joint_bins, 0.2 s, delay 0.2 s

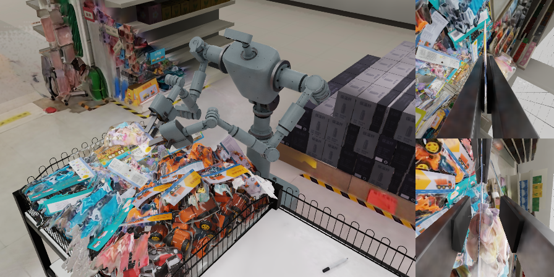R joints 165 -106 -97 -98 -7 85 -78, 657 -101 513, 86 18 -49, 51 -14 85, 36. L joints -160 -99 128 -89 -30 62 -104, 692 -49 494, 50 -74 -45, 52 -15 84, 1. Camera 1531 1061 1458, -61 -56 -56, -67 74 0

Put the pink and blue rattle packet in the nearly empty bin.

128 128 128 125 128 131 128 104 128 128 128 128 128 128 128 0
